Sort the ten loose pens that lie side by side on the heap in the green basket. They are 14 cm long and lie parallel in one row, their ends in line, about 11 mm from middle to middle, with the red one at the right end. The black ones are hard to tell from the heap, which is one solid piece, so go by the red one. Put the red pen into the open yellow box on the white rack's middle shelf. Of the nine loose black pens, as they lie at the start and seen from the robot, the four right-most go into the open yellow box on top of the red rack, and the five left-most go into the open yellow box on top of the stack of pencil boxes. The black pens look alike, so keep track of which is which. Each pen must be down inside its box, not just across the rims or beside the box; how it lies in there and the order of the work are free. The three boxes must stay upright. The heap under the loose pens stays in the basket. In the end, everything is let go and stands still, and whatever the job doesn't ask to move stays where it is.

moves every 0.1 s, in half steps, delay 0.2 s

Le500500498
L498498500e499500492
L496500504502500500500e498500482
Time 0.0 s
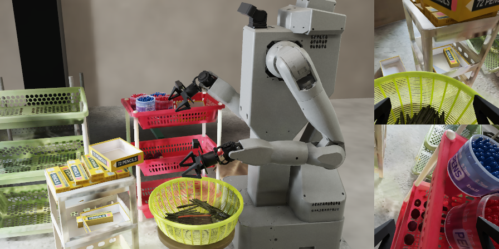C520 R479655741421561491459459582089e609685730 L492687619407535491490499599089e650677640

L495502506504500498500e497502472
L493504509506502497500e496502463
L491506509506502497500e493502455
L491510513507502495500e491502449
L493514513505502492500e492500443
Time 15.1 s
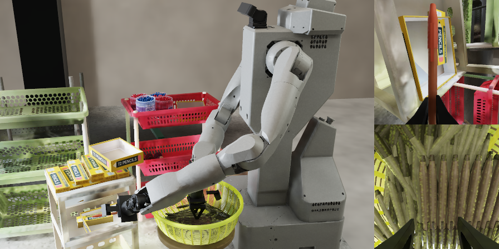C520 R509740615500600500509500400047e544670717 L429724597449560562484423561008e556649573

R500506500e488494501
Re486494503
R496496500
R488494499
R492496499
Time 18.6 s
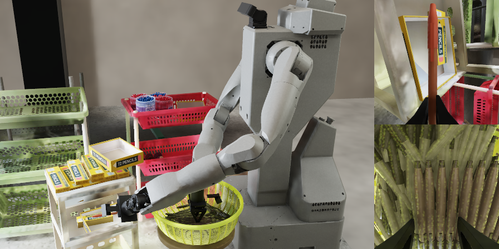C520 R509743615499600501509501400047e542669716 L429724597449560562484423561008e556649573

hold
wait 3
R502506502
R502512500
R502514500
R502516500
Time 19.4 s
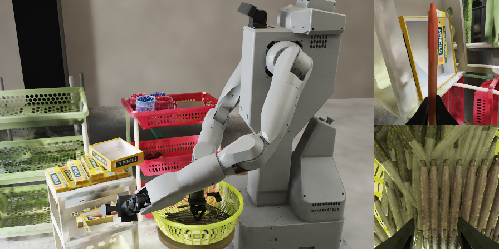C520 R509742616499600501509501400047e542669717 L429724597449560562484423561008e556649573

R504516498
R504518500
R504516500e494496499
R504514498e494496501
R502512504
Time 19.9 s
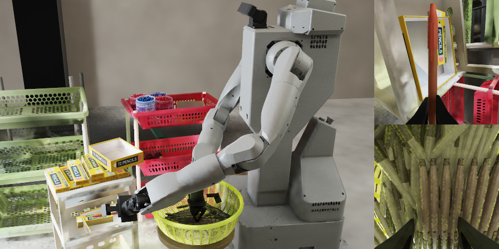C520 R509744615499600500509500400047e541669717 L429724597449560562484423561008e556649573

R502506502
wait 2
R502506500
R502508500
R502506500500500500495
R502504500500500500495
R502504500500498500492
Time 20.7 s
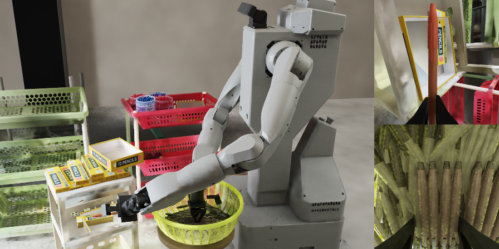C520 R509745616499600501509501400046e541668717 L429724597449560562484423561008e556649572

R502502498498498500492
R502502498498500500492
R502502498500500500492
R502502498500500498492e492496501
R502502498500500498495e492496501
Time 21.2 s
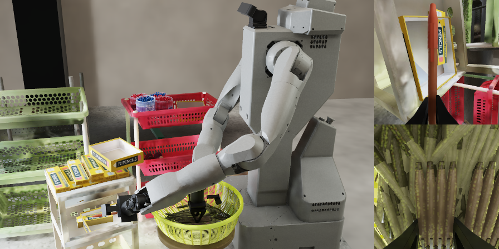C520 R509745616499600501509501400036e541668717 L429724597449560562484423561008e556649572

R500502500498500500495
R502502498498500500506
hold
R502498498
R502496498
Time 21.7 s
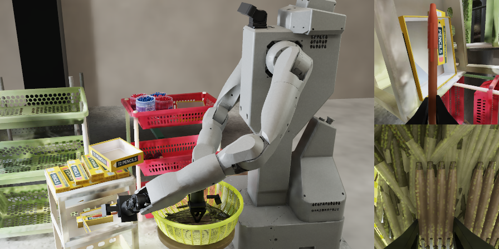C520 R509745616499600501509501400035e540668717 L429724597449560562484423561008e556649572

R500492500
R500486500
R500482500
R500476500
R496478502
R494484501
R494492503
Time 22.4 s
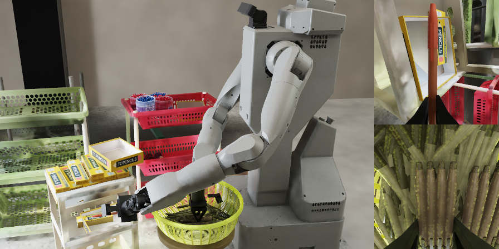C520 R510743615500600500510500400035e540668718 L429724597449560562484423561008e556649572

R494492503
R494492503
R496494500
R496494500
R496496500
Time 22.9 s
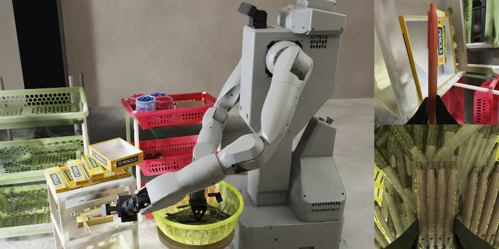C520 R510743616500600500509500400035e540668718 L429724597449560562484423561008e556649572

hold
hold
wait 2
R498484502
R494466501502498500500
R472432503502490502500
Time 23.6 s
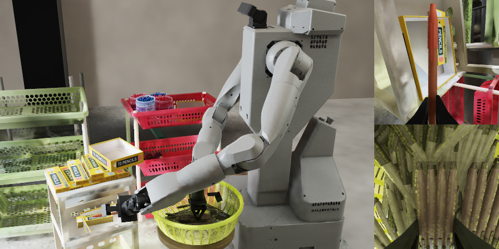C520 R510742616500600501509501400035e538667718 L429724597449560562484423561008e556649572

R449408505502484504500
R422392512501480506500 Le495484489
R407390521503478508500e415440521 Le493482487
R404394532503476508500e408432531 L492502503500500498492
R399390542505474509500e406424538 L485508512504498496492
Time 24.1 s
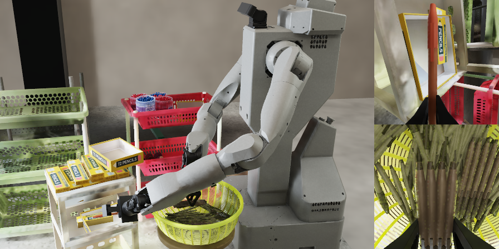C520 R499721618498600503521503402035e529661722 L431726598451560563484423562008e555648573

R399386558501480508500 L484536537507500491492
R407388567499484508500 L483556565508502485492
R433400586496492504500e430434595 L479570584502502480492
R455414600496498502500e434430612 L475568588498502480492
R470416617494504499500e448436633 L470552575494500483492e429496579
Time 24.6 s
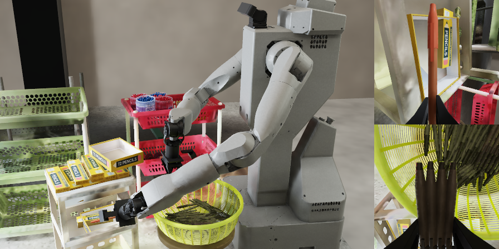C520 R480695630494600502537505407035e511646735 L426733602454562563475423558008e547649581

R470410630492510501500e465442645 L471542563490500485492e436490572
R490418640490516499500e480446657 L475524548489500487492
R507424647490518497500e493446666 L477518528489500489492
R522428659488522495500e508442678 L486516523491500493492
R531428668488524495500e521436689 L488516517491500493492
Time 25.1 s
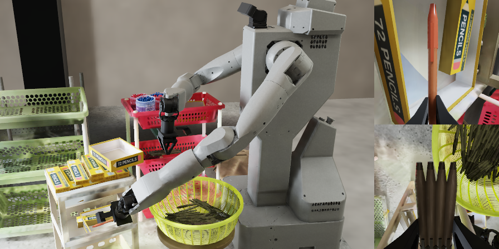C520 R477678654495600497532499405035e504634761 L421744617463572559465431563008e535650598

R542426679489528493500e537432701 L494508517494502497514
R549422690489532493500e553424711 L500506504496502498512
R558422701489536493500e572418719 L497496506500502500510
R566422712489538491500e593412725 L499500494
R578422721491542489500e613406729 L503492486502500504500
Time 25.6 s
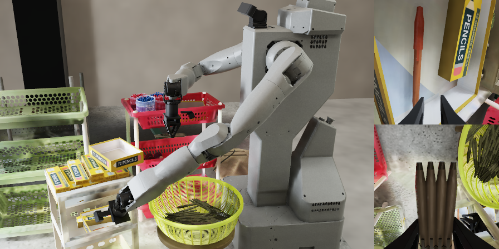C520 R482669677498600492519492402035e507626787 L420745620466575557464433565018e532649603

R584418732493544489500e635398733 L506484479505500509500e519494452
R592418739495548487500e655392731 L517464455512500515500
R599416748497552486500e677384730 L528454428514500520500
R604418754500554484500e698378726 L534440407512500523500
R608420761502558484500e720372720 L541436400506498523500
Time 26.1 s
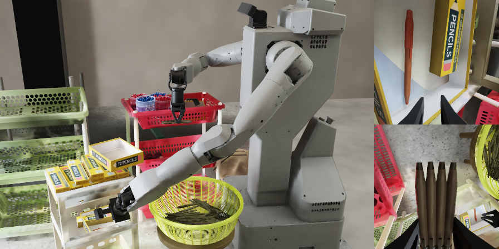C520 R489661701502599489503489401035e518617811 L421738617460566563472425560018e537647592

R611426769504562482500e743366712 L539442412498500520500e570466391
R614430777504566480500e765360702 L535444431496502518500e560462406
R611444789506570479500e786356691 L527458449495500512500e543466432
R609454801508576477500e805350676 L517472468495500508500
R600472800510580477500e802354654 L511492491
